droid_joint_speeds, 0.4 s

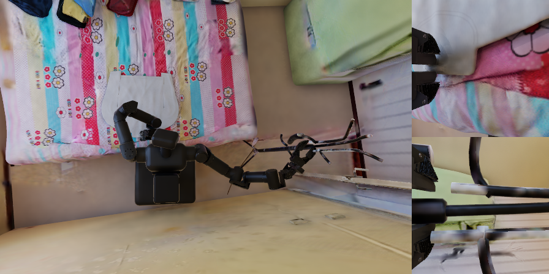R joints 58 -53 -134 -74 -50 43 38, 47 -909 689, 76 -61 20, -62 -78 -2, 45. L joints -87 18 -129 -118 140 70 70, 159 201 27, 0 43 -90, -100 0 0, 9. Camera -25 8 2223, 8 -15 -98, -2 -99 15

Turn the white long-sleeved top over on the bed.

[-0.04, 0.01, 0.02, -0.02, 0.01, -0.03, 0.01, 1.00, 0.01, 0.00, 0.00, 0.01, -0.01, -0.01, 0.00, 1.00]
